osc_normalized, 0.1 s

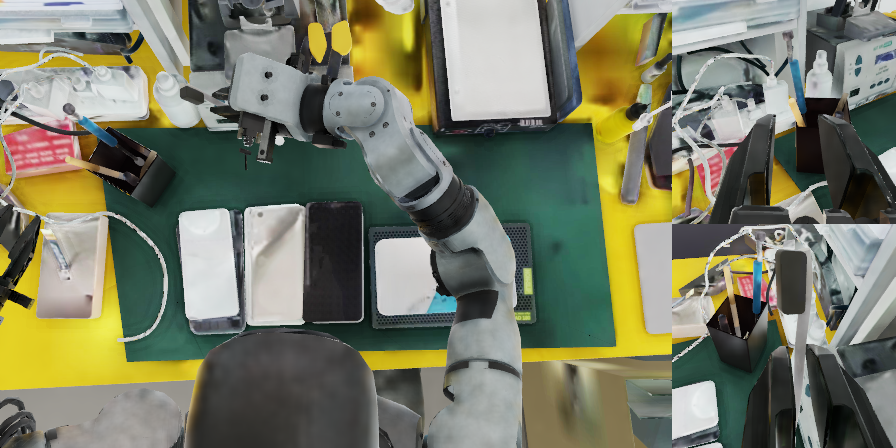R 334 97 216, 16 88 -44, 99 -15 6, 8. L 210 303 186, 91 -36 -19, -38 -92 -7, 25. Camera 134 -5 854, 12 -3 -99, 3 -100 3

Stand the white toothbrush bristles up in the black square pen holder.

[-0.002, 0.030, 0.014, 0.031, -0.001, -0.006, 1.00, 0.000, 0.000, 0.000, 0.000, 0.000, 0.000, 0.38]
